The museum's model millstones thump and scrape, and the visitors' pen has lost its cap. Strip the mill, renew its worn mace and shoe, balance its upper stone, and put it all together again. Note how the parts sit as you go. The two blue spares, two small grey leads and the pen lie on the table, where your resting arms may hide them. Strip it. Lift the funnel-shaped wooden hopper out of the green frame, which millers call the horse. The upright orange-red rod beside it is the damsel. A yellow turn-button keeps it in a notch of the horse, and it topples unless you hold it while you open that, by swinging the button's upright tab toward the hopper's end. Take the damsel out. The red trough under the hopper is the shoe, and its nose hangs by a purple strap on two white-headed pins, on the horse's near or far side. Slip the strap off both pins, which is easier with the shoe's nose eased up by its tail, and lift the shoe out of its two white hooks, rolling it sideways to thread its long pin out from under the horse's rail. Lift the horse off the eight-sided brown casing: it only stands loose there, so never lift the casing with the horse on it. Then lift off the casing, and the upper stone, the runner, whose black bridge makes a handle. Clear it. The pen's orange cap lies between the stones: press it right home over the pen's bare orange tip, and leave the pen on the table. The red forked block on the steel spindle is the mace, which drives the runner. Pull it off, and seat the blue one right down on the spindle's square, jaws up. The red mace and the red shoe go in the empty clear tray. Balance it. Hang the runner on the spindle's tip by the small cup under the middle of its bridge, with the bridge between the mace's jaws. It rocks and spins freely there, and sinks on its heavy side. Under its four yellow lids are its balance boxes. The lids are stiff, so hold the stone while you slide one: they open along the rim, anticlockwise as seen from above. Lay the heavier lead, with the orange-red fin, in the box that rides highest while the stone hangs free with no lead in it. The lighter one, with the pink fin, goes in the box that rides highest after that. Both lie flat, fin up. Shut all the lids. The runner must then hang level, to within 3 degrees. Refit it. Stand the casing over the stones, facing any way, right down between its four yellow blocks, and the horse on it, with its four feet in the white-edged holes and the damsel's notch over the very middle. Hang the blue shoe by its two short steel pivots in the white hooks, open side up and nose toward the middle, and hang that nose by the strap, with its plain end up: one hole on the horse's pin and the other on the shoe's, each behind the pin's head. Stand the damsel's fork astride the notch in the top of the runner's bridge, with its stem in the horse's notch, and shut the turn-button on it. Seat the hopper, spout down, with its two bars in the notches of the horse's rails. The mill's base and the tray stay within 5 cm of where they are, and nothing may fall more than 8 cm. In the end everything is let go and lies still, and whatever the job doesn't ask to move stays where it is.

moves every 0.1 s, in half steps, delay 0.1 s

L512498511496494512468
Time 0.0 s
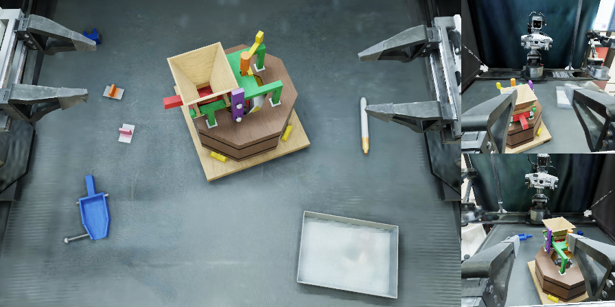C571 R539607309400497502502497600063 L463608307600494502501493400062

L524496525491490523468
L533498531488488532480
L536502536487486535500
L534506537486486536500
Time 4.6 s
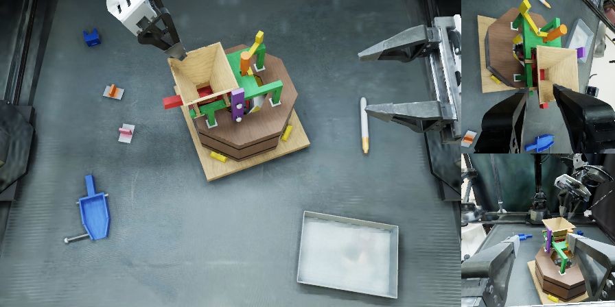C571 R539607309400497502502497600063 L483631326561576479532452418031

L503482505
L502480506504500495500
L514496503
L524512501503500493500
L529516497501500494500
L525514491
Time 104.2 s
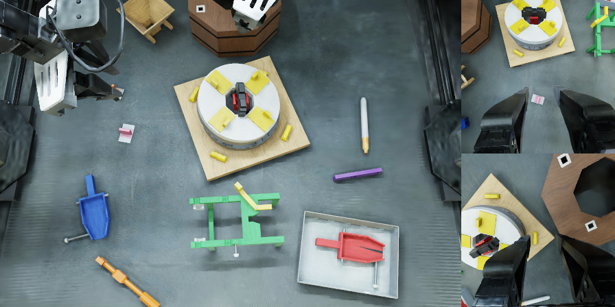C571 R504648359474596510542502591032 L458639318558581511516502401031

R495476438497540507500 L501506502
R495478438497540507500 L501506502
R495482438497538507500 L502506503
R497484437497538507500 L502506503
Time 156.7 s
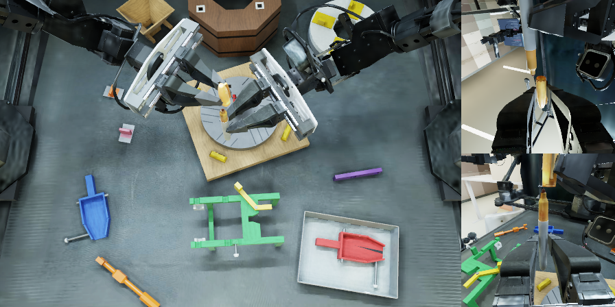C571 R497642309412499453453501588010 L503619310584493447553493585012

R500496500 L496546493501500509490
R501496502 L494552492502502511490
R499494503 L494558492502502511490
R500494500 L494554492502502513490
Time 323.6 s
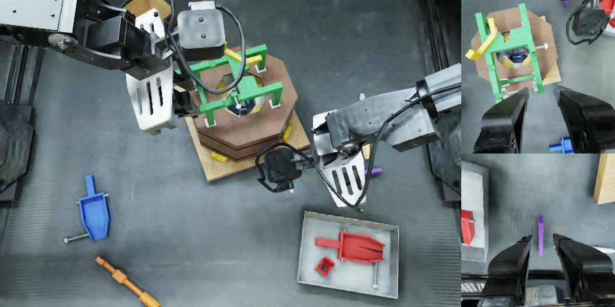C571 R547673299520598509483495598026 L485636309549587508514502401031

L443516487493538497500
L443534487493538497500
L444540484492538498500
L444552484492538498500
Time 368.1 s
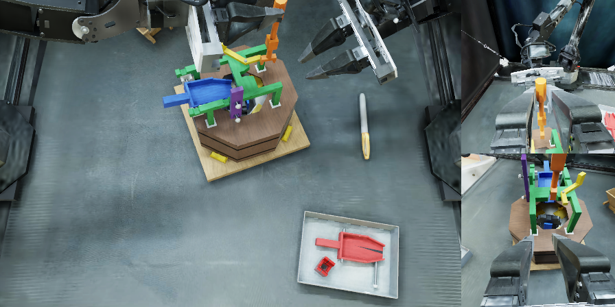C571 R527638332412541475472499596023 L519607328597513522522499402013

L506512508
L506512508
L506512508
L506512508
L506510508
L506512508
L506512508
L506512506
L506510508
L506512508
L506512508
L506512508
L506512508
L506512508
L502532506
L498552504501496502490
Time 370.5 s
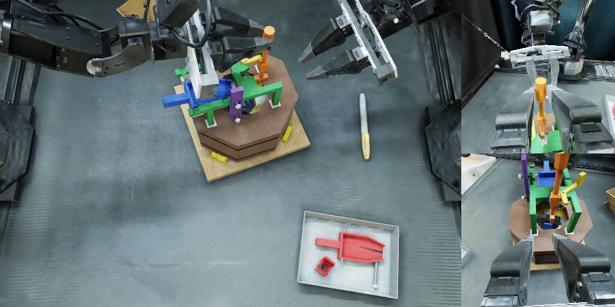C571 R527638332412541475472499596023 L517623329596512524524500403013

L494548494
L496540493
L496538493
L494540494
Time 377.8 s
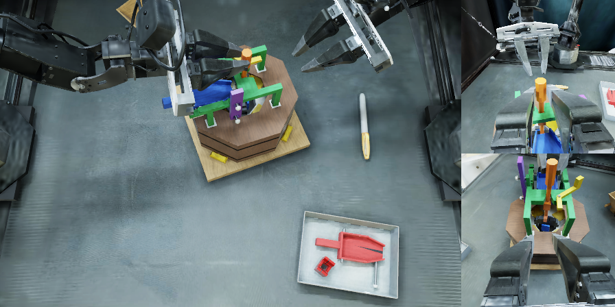C571 R524636334417547470465498594023 L509631326597513521521499402013

R463462549517472479500 L496524498
R458456552520466479500 L496528498
R454458547521464481500 L498532497
R454464533523460487500 L498532494
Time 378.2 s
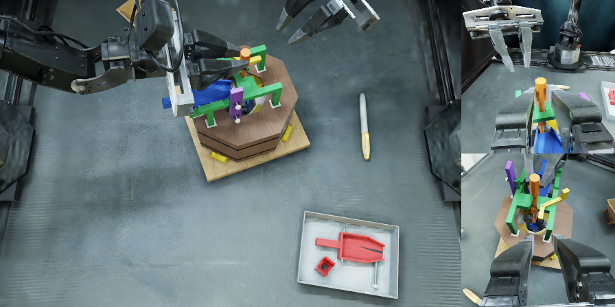C571 R518630343429559461449496586023 L509632326597512522522499402013

R454470521522458493500 L497530495499502503490
R455478508521456498500 L497526495
R454482499520456501500 L498522497
R455484494521456506500 L499522498
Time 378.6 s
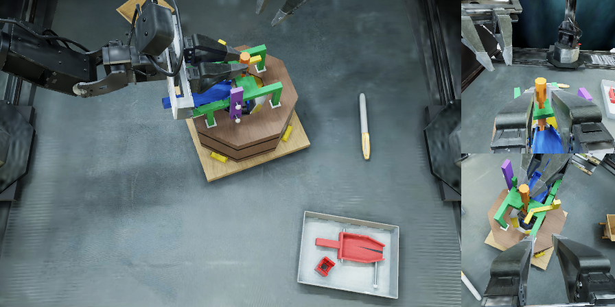C571 R511627346444567452429491570023 L509634326597512521521500402013

R458488487520456508500 L499520498
R458488484519456511500 L497520499
R458492484518456509500 L497520499
R471490488513472508500 L497522499
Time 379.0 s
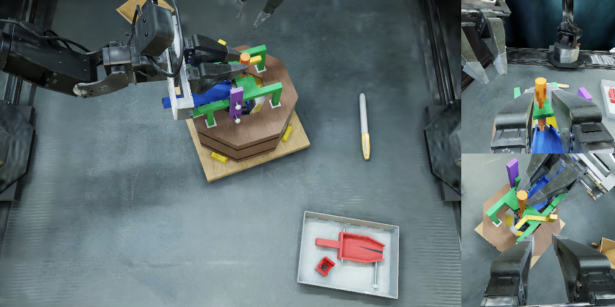C571 R504627344456571445413482547023 L509634326597512521521500402013

R474488486510474508500 L497522499
R476486489511474509500 L498518497
R475488488513474508500 L497520499
R482486491510482508500 L497520499
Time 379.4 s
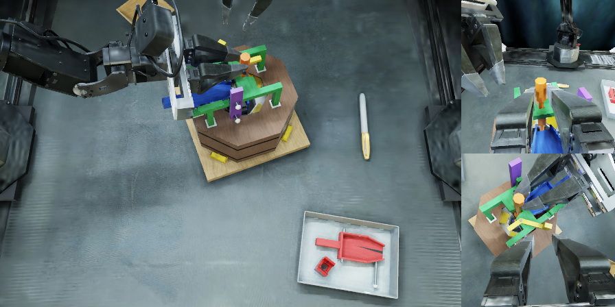C571 R500628343463573442407478531023 L509634326597512521521500402013

R484486491510486508500 L497520499
R484486494507484507500 L499520498
R482486491507482507500 L497520499
R482488491509482506500 L497518499
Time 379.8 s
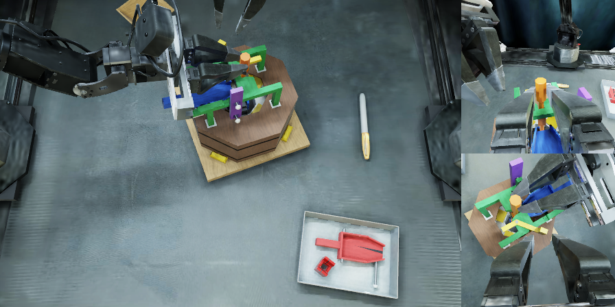C571 R498629341468574441405476521023 L509634326597512521521500402013

R482488491510482508500 L497520499
R487486492507488507500 L497522499
R492484496504494507500 L497520499
R496482498503498505500 L497518499
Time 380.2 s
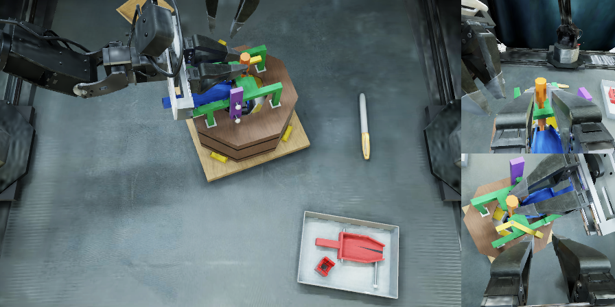C571 R496629340472576441404474512023 L509634326597511521521500402013

R497482499503498505500 L497522499
R497482499503498505500 L497520499
R496482498504498507500 L497522499
R496482498504500507500 L497518499
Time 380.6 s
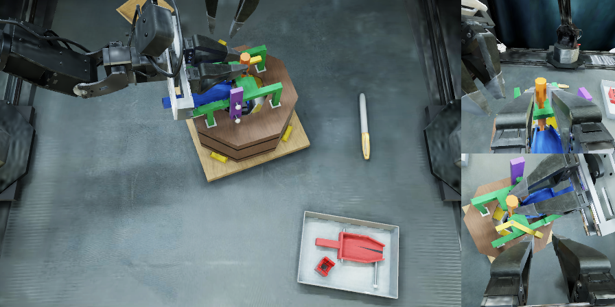C571 R496629340472576441404474512023 L509634326597511521521500402013

R496482498503500505500 L497520499
R497482499 L497518499
R499482498503498505500 L497518499
R499482498 L497520499
R497482499503500505500 L497518499
R497482499 L497520499
R497482499503500505500 L497520499
R497482499503500505500 L497520499
R497482499503500505500 L497518499
R496482498503498505500 L497520499
R497484499503500505500 L497520499
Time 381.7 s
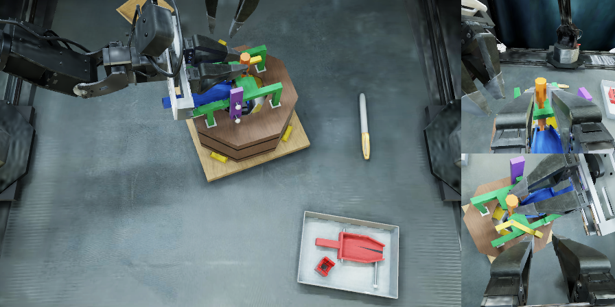C571 R496629340472576441404474512023 L509634326597511521521500402013

R499484498 L497520499
R498484497 L497518499
R498486497 L497520499
R499486496 L497518499
R498486497 L497518499
R499486498 L497516499
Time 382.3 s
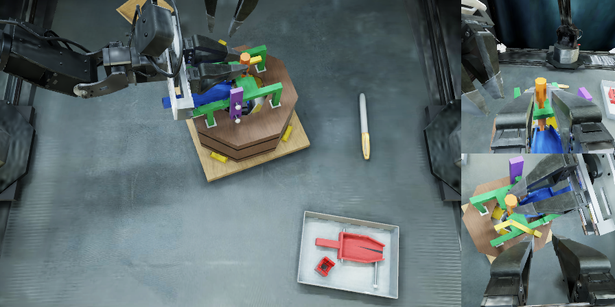C571 R495629340472576441404473512023 L509634326597511521521500402013

R499486496 L500514500
R499484496 L500514500
R500502493 L499514498
R501520487500500500500 L496516498
R500528486 L499514498
R500526486 L498512501
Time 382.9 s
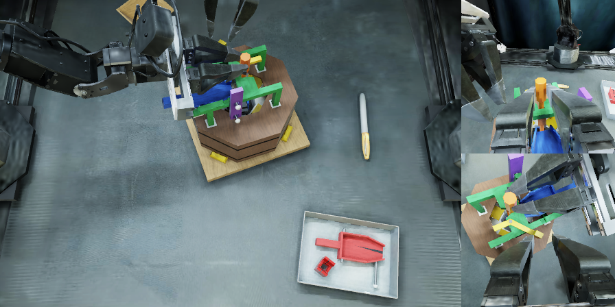C571 R495632340472576441404474512023 L509634326597511521521500402013

R499516491502500503493 L498514501
R500500493502500503493 L499514498
R501490494502500503495 L498514497
R501490494 L499514498
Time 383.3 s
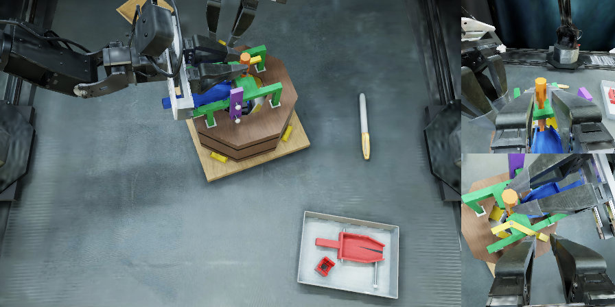C571 R495636339472576441404475512017 L509634326597511521521500402013

R499488496 L499512498
R499488496 L498514501
R507490507499514498500 L499514498
R516490516494528494500 L499514498
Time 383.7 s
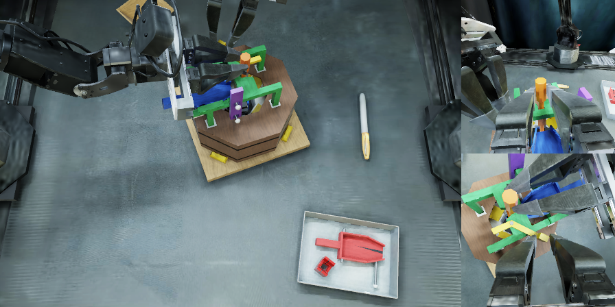C571 R495636339472576441404475513016 L509634326597511521521500402013

R524488522491538494500 L499514498
R530488528490540492500 L498514501
R534490526490540492500 L499514498
R534488518489540495500 L499514498
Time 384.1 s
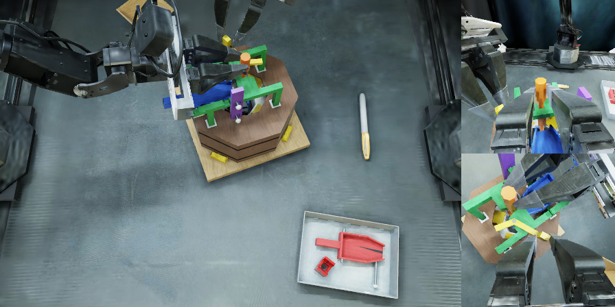C571 R498637342464574444408481534016 L509634326597511521521500402013

R534488511489540495500 L499514498
R533486507489540498500 L498512501
R534488501489540498500 L498512501
R535488498487540499500 L497512499
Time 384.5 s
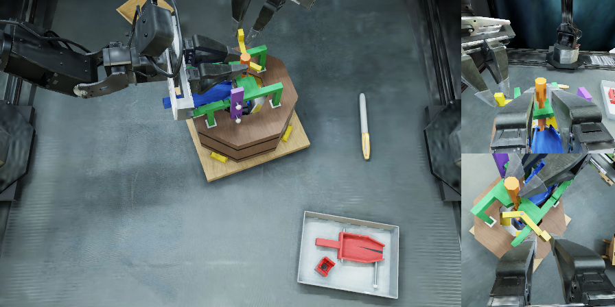C571 R504637344455573448418489556016 L509634326597511521521500402013

R532488493487540499500 L499514498
R532490491487540499500 L499514498
R531490484491540501500 L497514499
R529492483492542503500 L497512499
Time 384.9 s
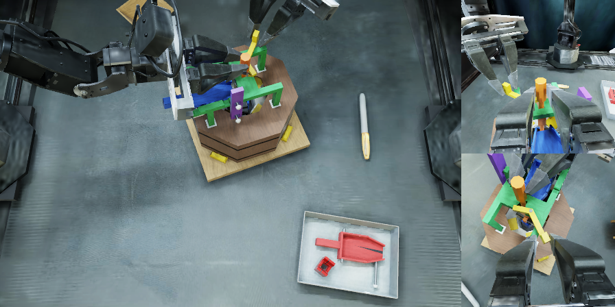C571 R509637343445570455433496574016 L509634326597511521521500402013

R511490498498516504510 L498512501
R493486512501492504510 L498514501
R494476513501486502506 L499514498
R501466519 L499514498
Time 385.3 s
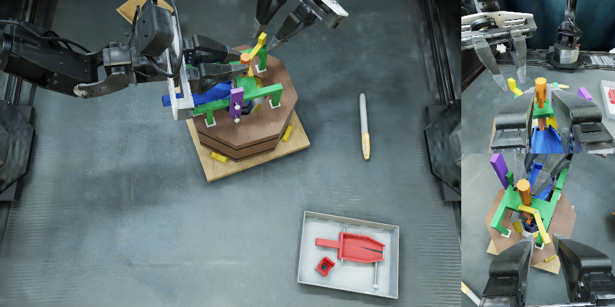C571 R510636341441569458439497579025 L509634326597511521521500402013

R507460517 L499510498
R508460516500502500500 L498512501
R506468513 L499512498
R502474511 L499514498
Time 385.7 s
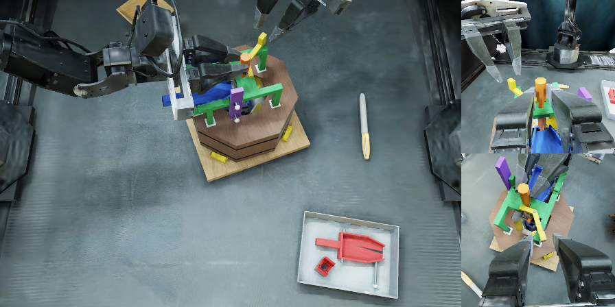C571 R511632343443569456437499578025 L509634326597511521521500402013

R500482507 L497514499
R498484508503502505500 L499514498
R499482506503502505500 L497516499
R499482506 L499514498
R498482508503502505500 L499512498
R498484508 L498514501
R500484507 L499512498
R498486508 L499512498
R500484507 L497514499
R498486508 L497512499
R498484508 L499514498
R499484506 L498514501
R498486508 L498514501
R498486508 L497516499
R498484508 L499514498
R498486508 L498514501
R500486507 L498514501
R498486508 L497514499
R499484506 L499514498
R498486508 L499514498
R498486508 L498514501
R498486508 L497512499
R498484508 L499514498
R515462519505506504500 L502500499498500501520
R532438529505510504500 L506486501501500497520
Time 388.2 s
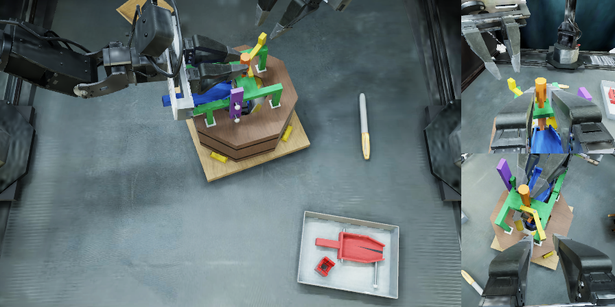C571 R512631343444570456437499578025 L509634326597511521521500402014

R542422537507512503500 L508474502498500494516
R543446517507522496500 L509468503500500493500
R543472493507532488500 L508472502500500493500
R541492475508538487500 L507472500502500492500
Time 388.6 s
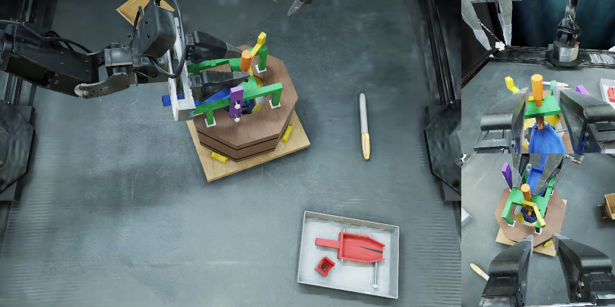C571 R519622347441572463446499584025 L509635325597513520521499402032

R540502466509538489500 L507472503502500492500
R539504465512538492500 L481468496501500494500
R540508466511538495500 L454460492503500498500
R540508466510538501500 L433458504501496502500
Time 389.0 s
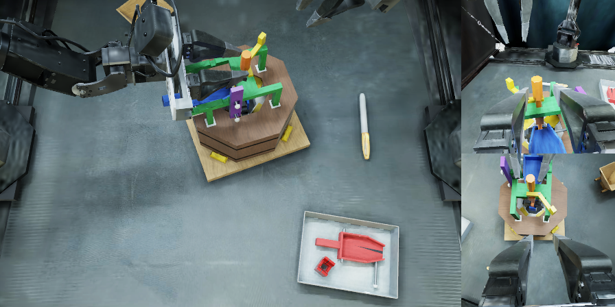C571 R526622342440578482468498595025 L507633325597512521521499402032

R540510466509536503500 L426462515502492506500
R531508477509526503500 L441472520501492504500
R526510478506520506500 L449484539498488508500
R527508479506522508500 L448494556497482514500
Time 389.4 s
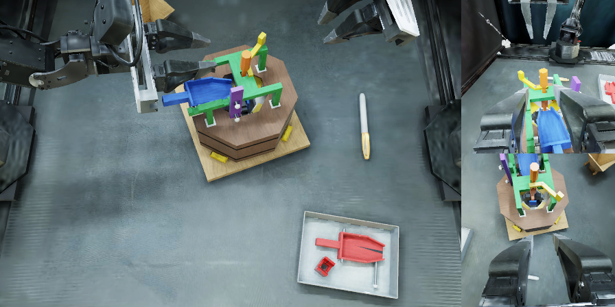C571 R532623336437578498488493599025 L496629327596516523524500403032

R529508476505524511500 L443498569496480519500
R518508483506516508500 L461496550496486512500
R519508482505514511500 L464500550493486512500
R526512481503518515500 L460506555491486516500
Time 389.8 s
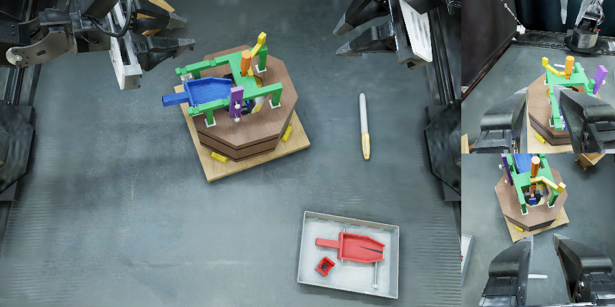C571 R537623333433574508501491600025 L488630336591527532533500406032

R528510474502518518500 L456506563491484518500
R527508472501516523500 L453512567489484519500
R528512474499514524500 L458512564486484519500
R525510476500510522500 L464512558487486516500
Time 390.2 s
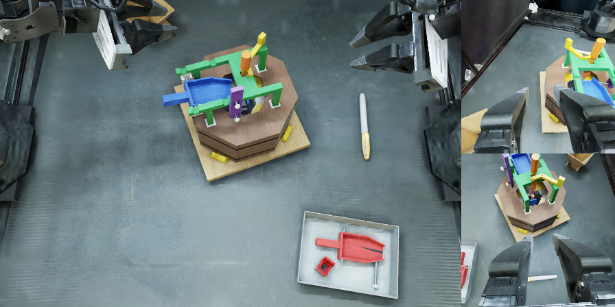C571 R542623328426565516514492599025 L479636346583541537541499409032

R526510478499508524500 L464516558484486516500
R527510475498506526500 L462520559482486517500
R523510477497504524500 L467520555481488515500
R512510485499502513500 L466522557477488513500
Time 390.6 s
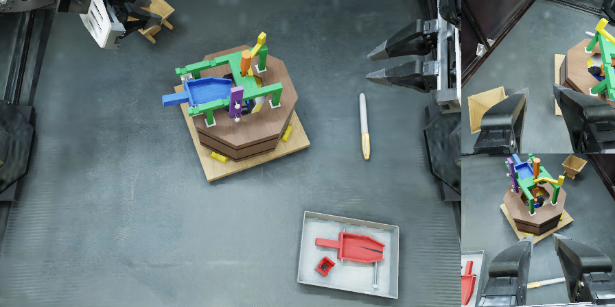C571 R548624323417553519521498598025 L471642355574555538548495413032

R502506496 L464520558474488512500
R496506501 L468516553478488510500
R495506503 L467516555477490508500
R496506501 L466520557474492505500
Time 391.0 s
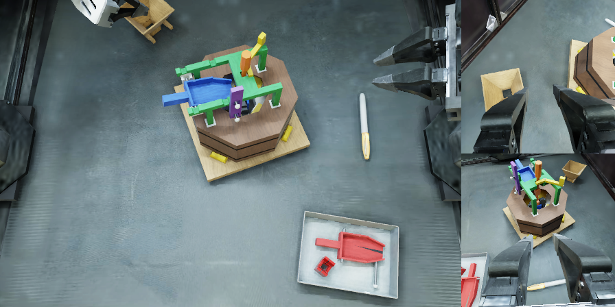C571 R549624322415549520522499597025 L463648363566568533555486418032

R494506502 L469516554478490503500
R496506501 L467516555474490501500
R494508502 L467518555470492498500
R496508501 L471514550476492497500
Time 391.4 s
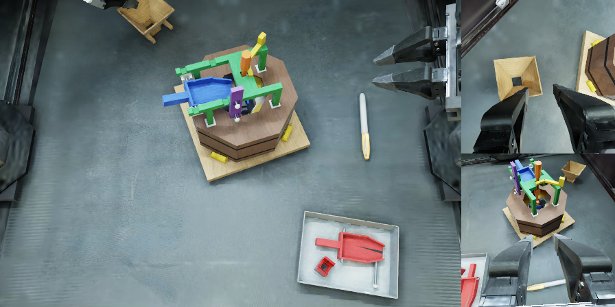C571 R549624322415549520522499597025 L456653370561575524560475424032

R496508501 L468516553474492493500
R496506501 L471516550473494492500
R495506503 L473512549476494492500
R495506503 L485516539487496492500
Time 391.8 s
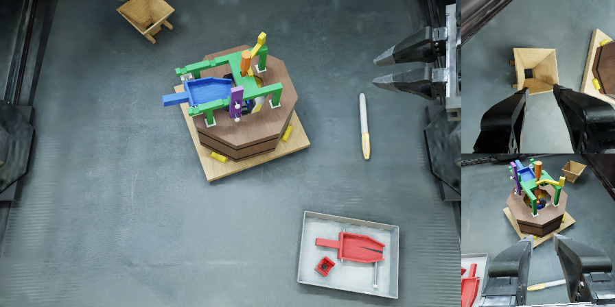C571 R549624322415549520522499597025 L450658377561578512563461433032

R494506502 L498520526494498492500
R495508503 L505520518496498493500
R497508502 L503514519498498494500
R495506503 L503510519499498496500
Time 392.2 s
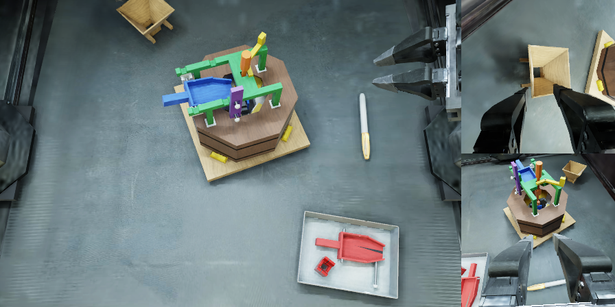C571 R549624322415549520522499598025 L448663380563577507563455437032

R495508503 L502506518
R494508502 L504504517501498494500
R495508503 L503502519501500494500
R495508503 L502502518
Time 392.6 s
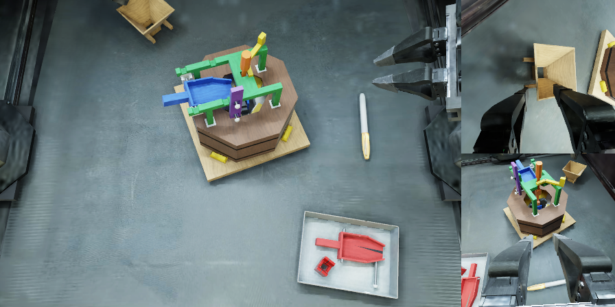C571 R549624322415549520522499598025 L448667380563577506563453438032

R495508503 L502498518
R496508501 L504494517
R497508502 L504490514
R495508503 L504488514
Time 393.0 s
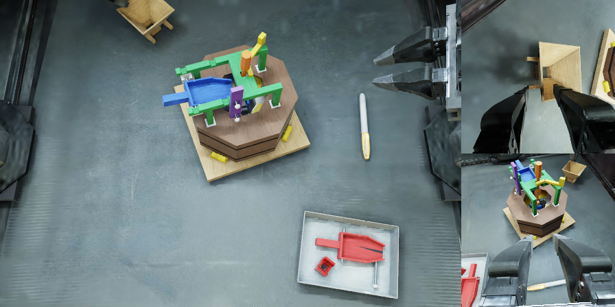C571 R549624322415549520522499597025 L448669381564577505563452438032

R496510501 L503486515504498495500
R496508501 L504486514
R495508503 L502486513
R496508501 L503486515
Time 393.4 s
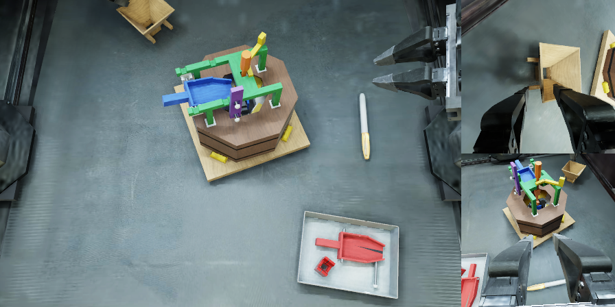C571 R549624322415549520522499597025 L448669381564577505563452439032

R494508502 L503486512
R496508501 L503486512
R494506502 L503486512
R494506502 L503486512
R496506501 L503486512
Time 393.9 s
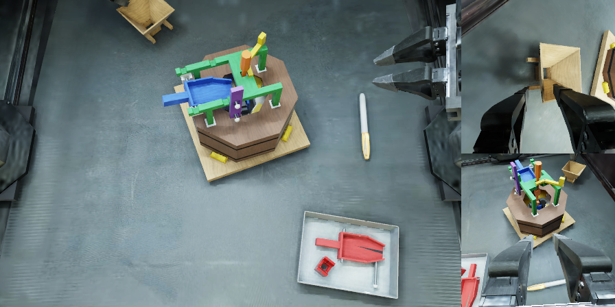C571 R549624322415549520522499597025 L448669381564577505563452439032

R494506502 L505486511
R494508502 L505486511
R494508502 L502488511
R494506502 L502490511
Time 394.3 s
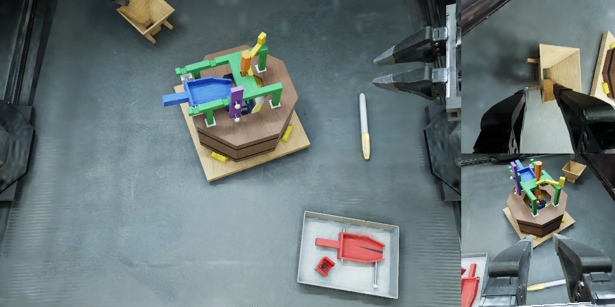C571 R549624322415549520522499597025 L448669381564576505562451439032

R496508501 L502488511
R496508501 L502490511
R496508501 L502490511
R494508502 L502490511
R494506502 L501490509
R496508501 L503490508
R496506501 L502492506
R496506501 L502492506
R495508503 L502492506
R496508501 L522504507
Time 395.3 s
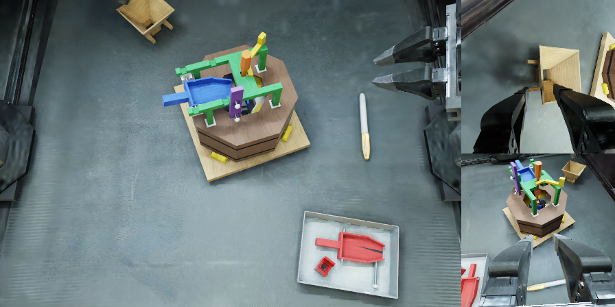C571 R549624322415549520522499597025 L448668382565576506562451439032

R497508502 L542516508
R496508501 L547526505
R495506503 L543528500
R495508503 L526516499
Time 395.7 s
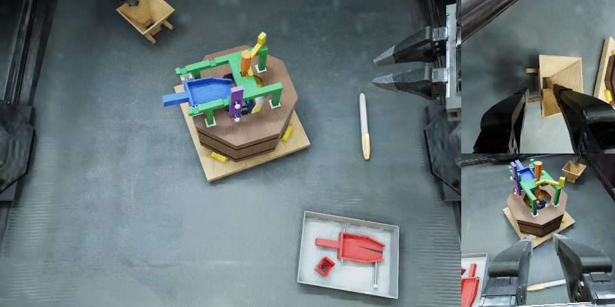C571 R549624322415549520522499597025 L453671383565576507562452439032

R496508501 L514506500
R495508503 L507500500502500499468
R495506503 L504498499503502498468
R497508502 L506498498502502499482
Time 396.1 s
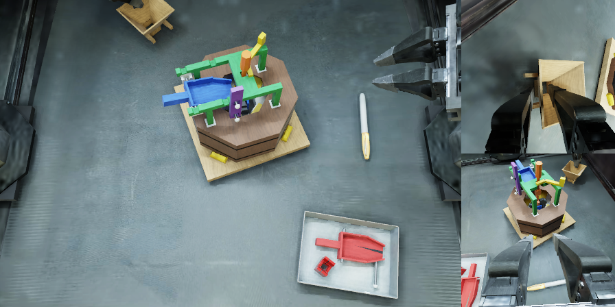C571 R549624322415549520522499598025 L455673384565575507562452439010

R495506503 L505500497
R495508503 L505500497
R495508503 L504500495
R495508503 L504500495
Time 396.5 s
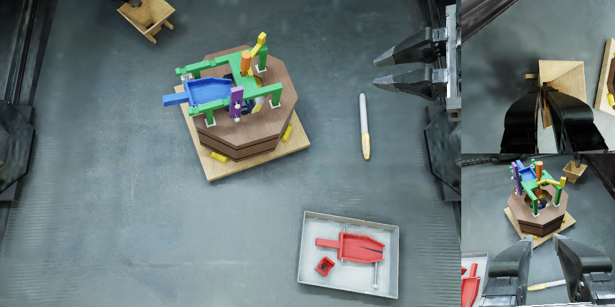C571 R549624322415549519522499598025 L455673384566575507562452438002

R495510503 L505498497
R495506503 L506464494
R495508503 L506432494
R495506503 L521400474504508499499
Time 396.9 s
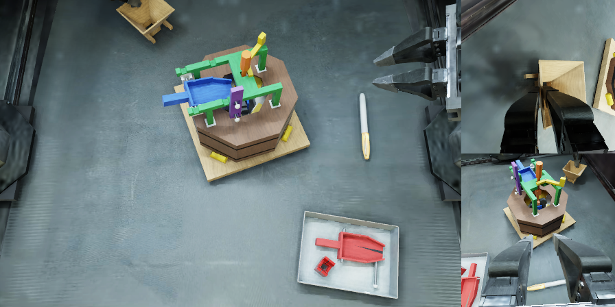C571 R549624322415549520522499598025 L455671383565576506563451439002

R495510503 L537388454506514498499
R495508503 L548390435504518499499
R495506503 L552394430504518499499
R495508503 L551396428504520499499
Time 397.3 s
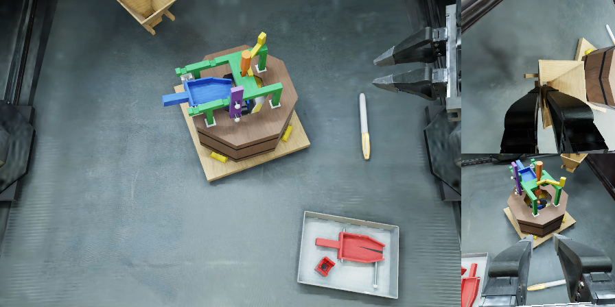C571 R549624322415549520522499598025 L460654375565576503559451436002

R495508503 L549396429504520499499
R495506503 L551396428503520498499
R495508503 L551398425503518498499
R495508503 L556408417503520498499
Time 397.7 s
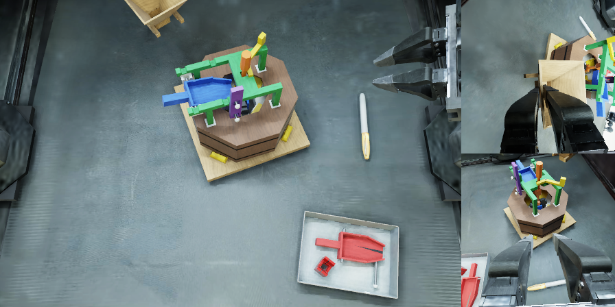C571 R549624322415549519522499598025 L468638362565576496552451430002

R495508503 L559416412503522498499
R495510503 L556438415503522498499
R495508503 L552452422503520498499
R495508503 L548462432503516498499
